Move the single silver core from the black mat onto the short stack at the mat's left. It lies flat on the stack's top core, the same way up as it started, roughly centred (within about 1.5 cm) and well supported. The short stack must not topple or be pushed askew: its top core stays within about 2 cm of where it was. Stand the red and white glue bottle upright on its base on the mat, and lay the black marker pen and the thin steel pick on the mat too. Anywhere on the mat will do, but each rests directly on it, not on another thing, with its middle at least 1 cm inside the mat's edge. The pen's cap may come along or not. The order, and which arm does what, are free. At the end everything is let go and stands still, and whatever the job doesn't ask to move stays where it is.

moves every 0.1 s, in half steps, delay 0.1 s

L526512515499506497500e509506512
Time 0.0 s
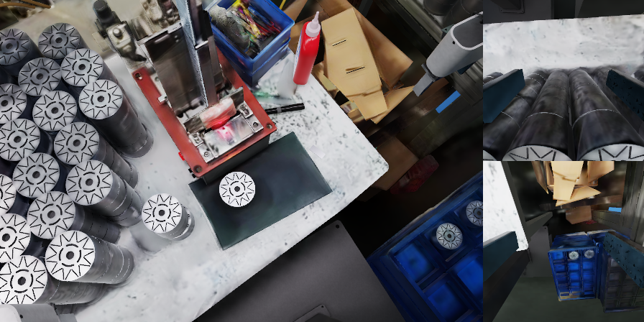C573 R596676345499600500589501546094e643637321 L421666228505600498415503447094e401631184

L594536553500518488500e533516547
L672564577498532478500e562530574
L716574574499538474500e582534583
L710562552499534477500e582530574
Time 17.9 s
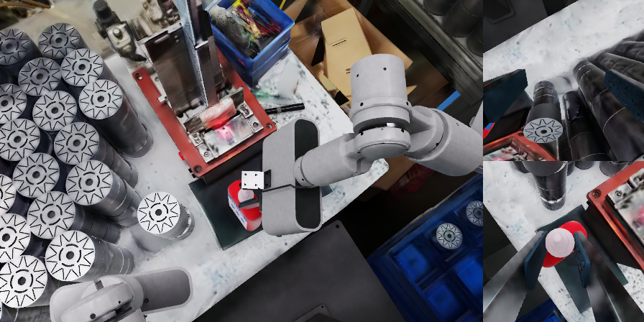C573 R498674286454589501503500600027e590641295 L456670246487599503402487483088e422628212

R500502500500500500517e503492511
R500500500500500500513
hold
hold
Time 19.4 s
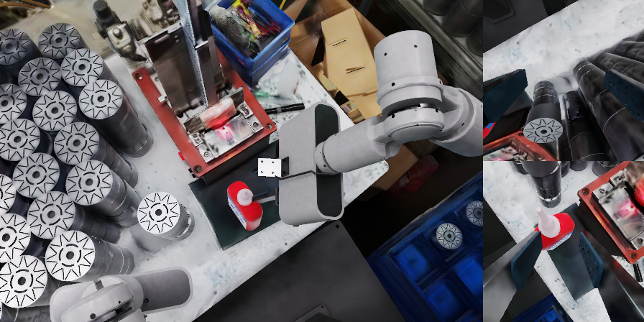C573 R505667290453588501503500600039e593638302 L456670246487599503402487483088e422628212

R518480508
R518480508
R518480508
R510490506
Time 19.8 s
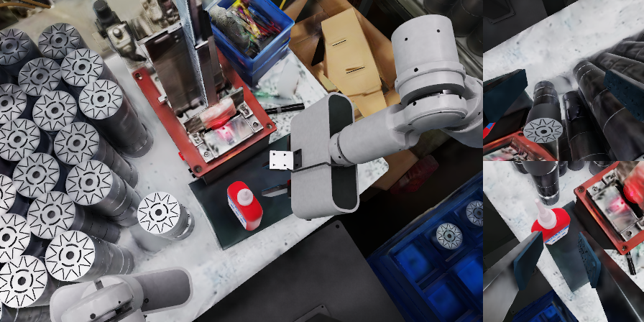C573 R509663291453588501503500600038e595636305 L456670246487599503402487483088e422628212

Re504492509
Re502492508
hold
hold
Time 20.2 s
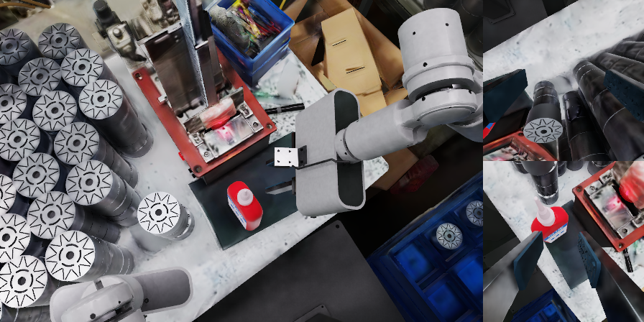C573 R510662292453588501503500600038e595635306 L456670246487599503402487483088e422628212

hold
R497498505e497498501
R490498522502500501500e497500498
R483500543503502502500e495500497
R477502565503504502500e494502494
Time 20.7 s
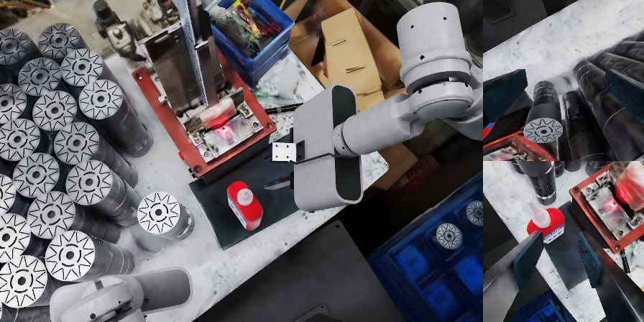C573 R509662295453588502503499600038e595635306 L456670246487599503402487483088e422628212

R478506584504504500500e492502493
R481512598505504498500e491502492
R489522609506504497500e491504492
R500536613506504494500e492504491
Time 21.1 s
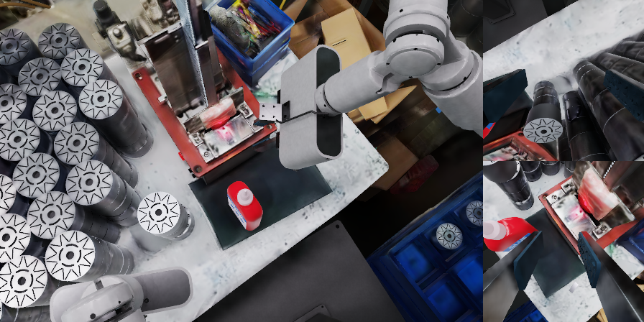C573 R504664314453588507505495600038e594636305 L456670246487599503402487483088e422628212

R514550609503502490500e492506491
R527562603501498489500e492504491
R538572591501496487500e492506491
R547582575497494485500e492504493
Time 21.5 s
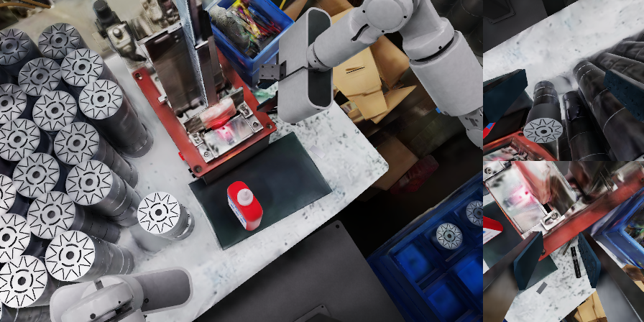C573 R507673334458590509504492600038e592636303 L456670246487599503402487483088e422628212

R551584556494490485500e492502493
R553584540494488485500e494504494
R551580524494488487500e494504494
R544572511493488489500e496502495
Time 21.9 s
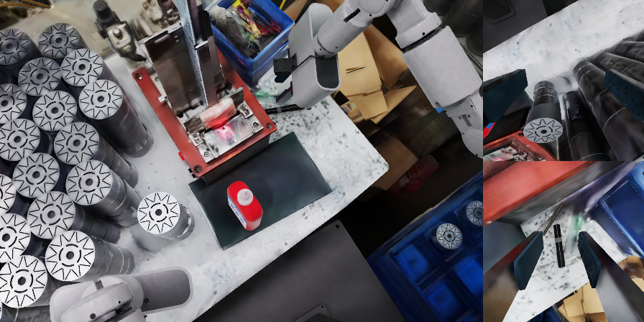C573 R518690347468595504495494600038e591637302 L456670246487599503402487483088e422628212

R537560503494488490500e497500498
R528544500495490493500e497500498
R515524497498496496500e498500499
R505508498e500500500
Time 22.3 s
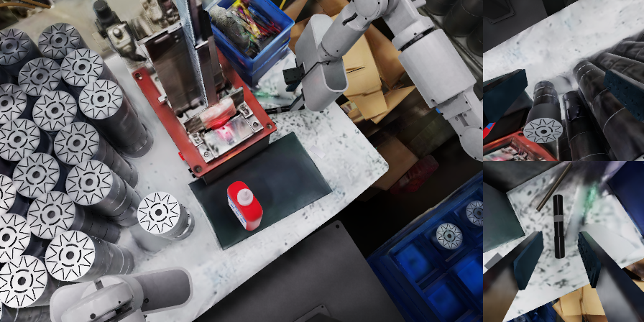C573 R526704348475597497486500599038e590638301 L456670246487599503402487483088e422628212

hold
hold
hold
hold
R496512500500498500493
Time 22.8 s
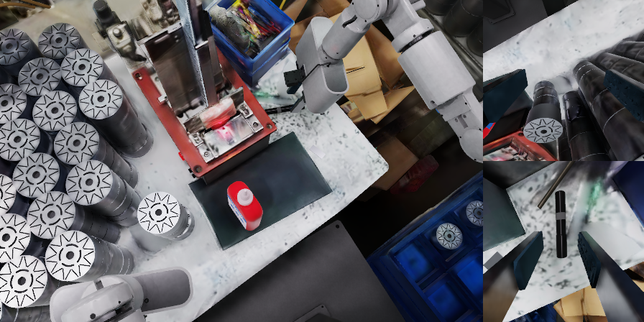C573 R526705348476597496486500599038e590638301 L456670246487599503402487483088e422628212

R491522500500498500493
R491526500
R492526498
R492526498
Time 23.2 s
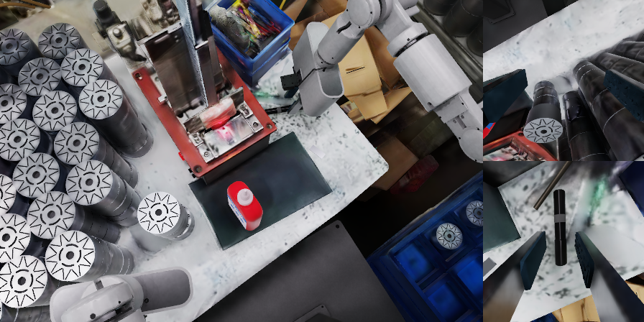C573 R525709348476597496486500599031e590638301 L456670246487599503402487483088e422628212

R492526498
R492520498
R494516499
R497508501500498500469
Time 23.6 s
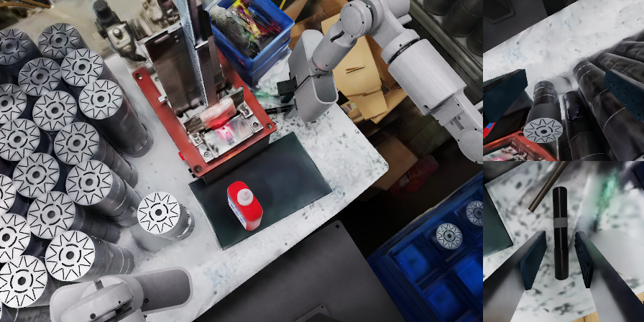C573 R523714347476597496486500599031e589638300 L456670246487599503402487483088e422628212

R500502500500498500469e504494509
R499498502500500500479
R498498499500500500485
R500500500500500500485
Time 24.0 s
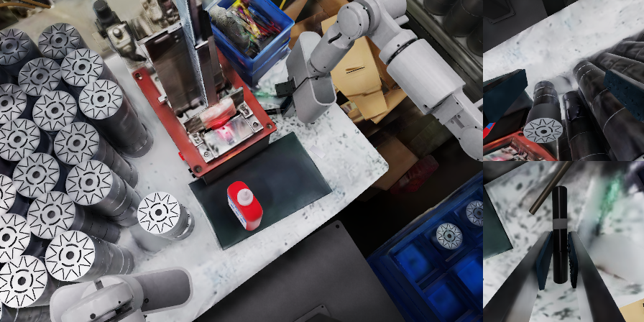C573 R523715347476597496484500599015e589637301 L456670246487599503402487483088e422628212

R500500500500500500485
R507492495
R515484490
R519482488
R519482488
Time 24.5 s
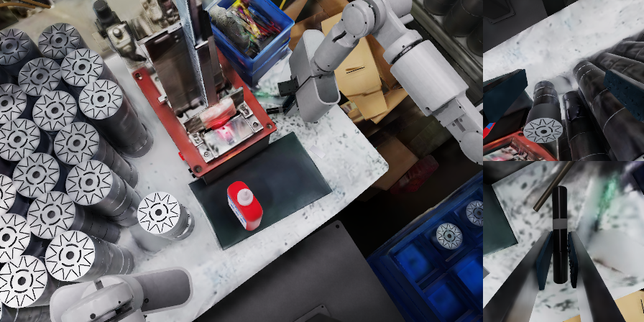C573 R524712346476597497484500599015e591639300 L456670246487599503402487483088e422628212

R516484488
R516484488
R519482488
R519482488
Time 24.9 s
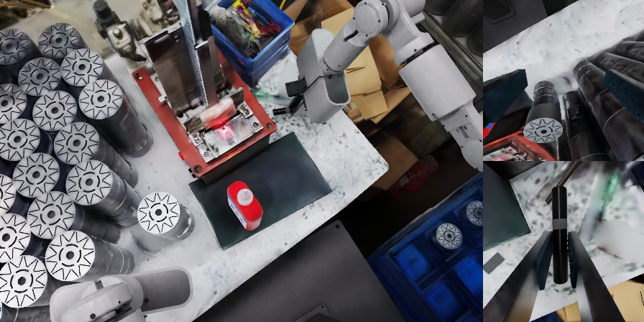C573 R528708344476597497484500599015e593643298 L456670246487599503402487483088e422628212

R519482488
R517482487
R508490493
hold
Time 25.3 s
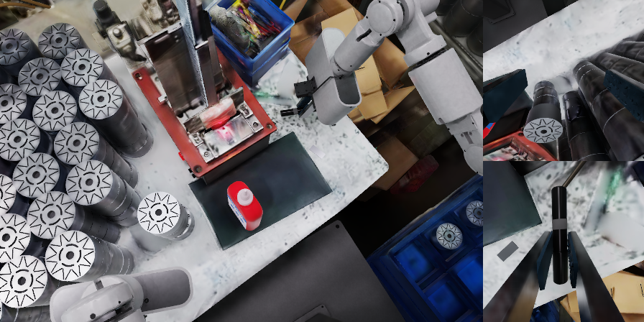C573 R531705342476597497484500599015e595646297 L456670246487599503402487483088e422628212

hold
hold
R489512446498480499490e498516476
R469528324499436497490e491544423
R458528230498406499490e489560381
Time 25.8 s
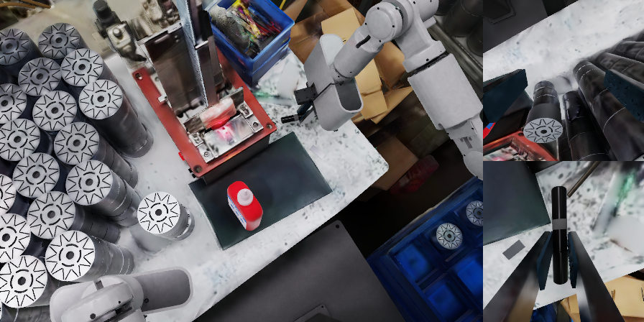C573 R530706332477597494471500596015e595648294 L456670246487599503402487483088e422628212

R469512271496424502490e493542399
R487500396499468502490e498518455
R499500481500494500490
R500500500
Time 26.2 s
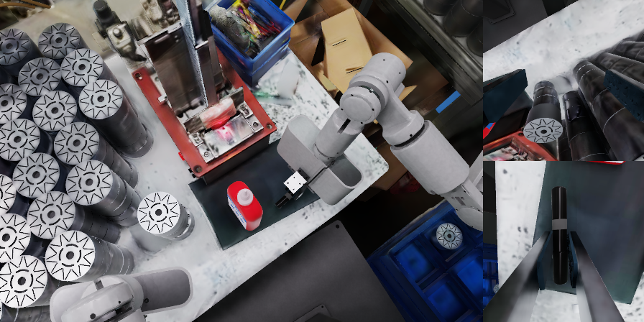C573 R525709296482597483435501576015e594656278 L456670246487599503402487483088e422628212

hold
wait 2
R500512496
R501524494
R501520494
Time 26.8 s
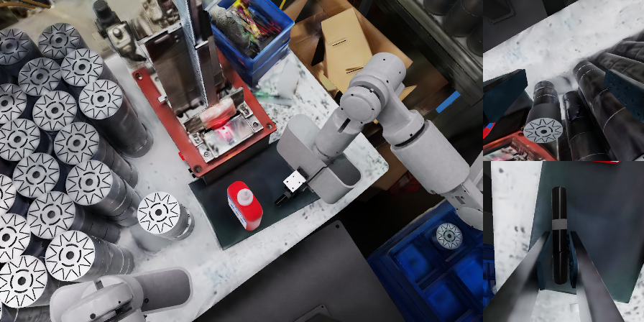C573 R525709297481597483435500576015e594656278 L456670246487599503402487483088e422628212

R499514497
R498514499e514502515
R500508500500500500515e513502517
R501502503502500501515
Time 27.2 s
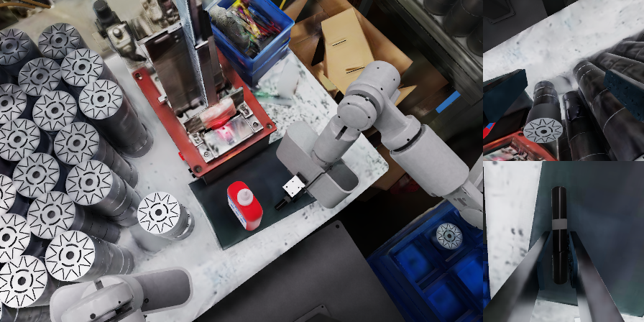C573 R525714295482597483435501576017e596657278 L456670246487599503402487483088e422628212

R500500500500500500511
hold
hold
hold
R507490504500500500511
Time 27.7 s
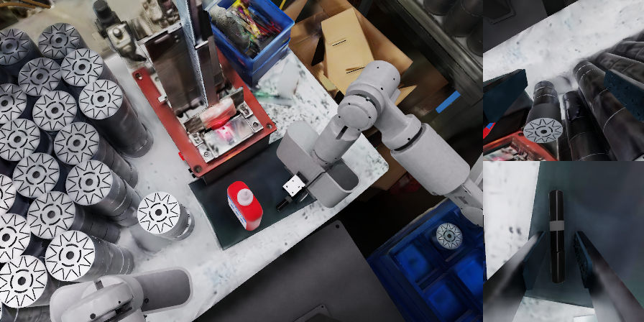C573 R525713296482597484435500576029e597657279 L456670246487599503402487483088e422628212

R515482506500500500511
R518480508
R518480508
R517480510e515500522
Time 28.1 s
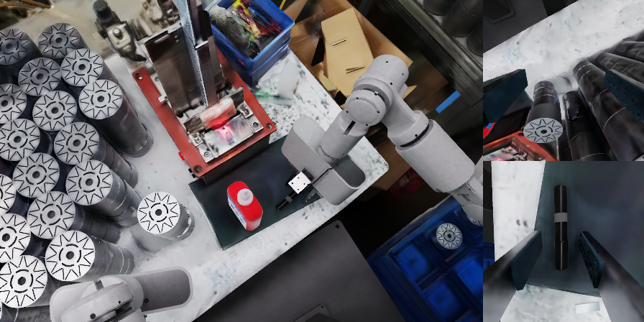C573 R528710297482597484435500576040e598657280 L456670246487599503402487483088e422628212

R517480510e517500523
R519480511
R518482508
R510490503
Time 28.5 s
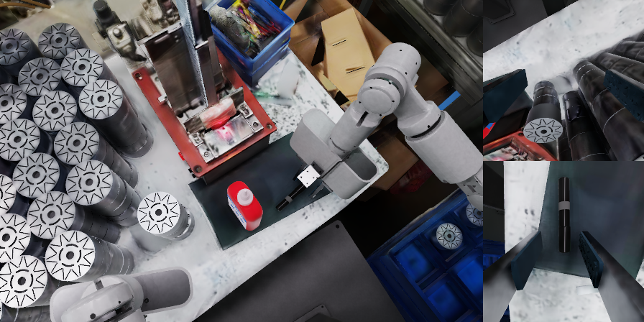C573 R531706299482597484435500576040e600657284 L456670246487599503402487483088e422628212

hold
hold
hold
R495500509501506503500e502500501
R481504529501522507500e503502502
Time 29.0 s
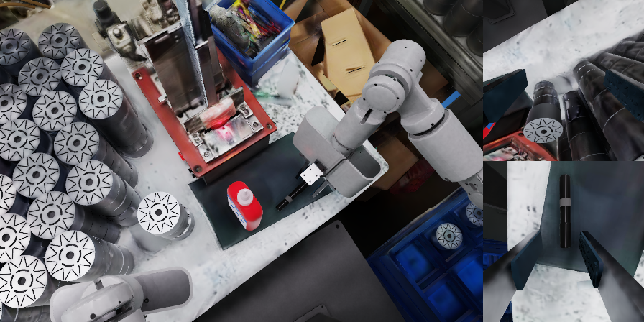C573 R532705299481597484435500576040e601657284 L456670246487599503402487483088e422628212

R464510555499542511500e503502502
R455512580498560515500e505502503
R455510599498570520500e510506503
R463508610494572522500e511506501
